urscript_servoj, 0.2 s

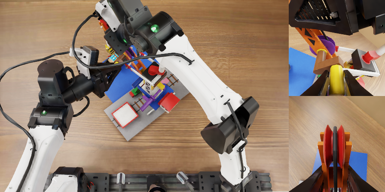R joints 40 121 129 -57 -3 -6, 416 113 285, 46 47 -75, 72 -69 2, 27. L joints -3 64 40 -1 46 -10, 320 111 260, 59 -75 -28, -60 -65 46, 16. Camera 29 21 890, 31 1 -95, -1 -100 -1
servoj([0.7018, 2.1119, 2.2571, -0.9968, -0.0546, -0.1028]) # right
rq_move(178) # right
servoj([-0.0608, 1.1150, 0.6928, -0.0114, 0.7972, -0.1752]) # left
rq_move(209) # left

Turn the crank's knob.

servoj([0.7038, 2.1093, 2.2598, -0.9947, -0.0685, -0.1033]) # right
rq_move(193) # right
servoj([-0.0768, 1.1225, 0.6717, -0.0118, 0.8113, -0.1831]) # left
rq_move(217) # left
